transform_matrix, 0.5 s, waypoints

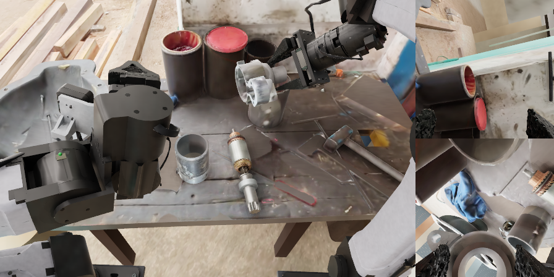R 369 -125 205, 24 67 -70, -76 -32 -57, 53. L 249 133 276, 96 26 -9, 16 -25 96, 72. Camera -90 -7 567, 62 3 -78, 4 -100 -1
right matrix: 0.605 -0.760 0.237 0.369 -0.666 -0.320 0.674 -0.125 -0.436 -0.565 -0.700 0.205; gripper: 0.053
left matrix: -0.224 0.160 0.961 0.249 0.934 -0.248 0.259 0.133 0.279 0.956 -0.094 0.276; gripper: 0.072

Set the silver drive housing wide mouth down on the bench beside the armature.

right matrix: 0.632 -0.712 0.304 0.356 -0.754 -0.477 0.451 -0.179 -0.176 -0.515 -0.839 0.189; gripper: 0.013
left matrix: -0.335 0.278 0.900 0.249 0.868 -0.280 0.410 0.212 0.366 0.919 -0.148 0.257; gripper: 0.073
